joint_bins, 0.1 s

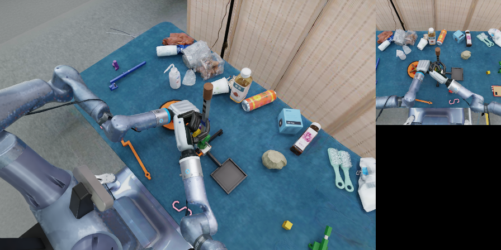R joints 40 -90 31 -97 -103 37 -114, 451 -14 257, 97 -4 -25, 4 100 0, 14, tips -6 97 110, -21 114 140, -24 79 88, -41 80 80, -57 82 66. L joints -54 -103 -40 -96 11 67 71, 456 41 89, 1 -51 -86, 100 -5 4, 20, tips 0 98 118, 19 116 147, 19 78 80, 37 82 73, 54 83 64. Camera 181 -221 850, 32 34 -89, 73 -68 0

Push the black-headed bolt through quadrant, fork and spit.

128 128 128 128 128 128 128 0 128 128 128 128 128 128 128 128 128 128 128 128 128 128 128 128 128 128 128 128 128 128 0 128 128 128 128 128 128 128 128 128 128 128 128 128 128 128
